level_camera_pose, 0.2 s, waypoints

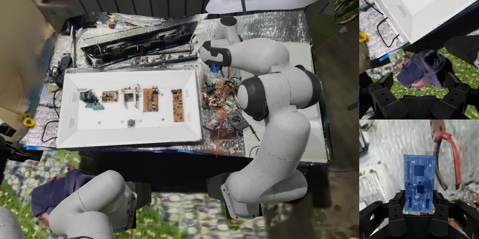R 203 983 653, 0 100 -1, 97 0 -23, 45. L -593 742 133, -3 100 4, 87 5 -49, 85. Camera 1059, 0 95 32, 100 0 0
R551746413500600499597500477045 L352685283497600504587505451085

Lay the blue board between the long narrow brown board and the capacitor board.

R550745413500600500597500477005
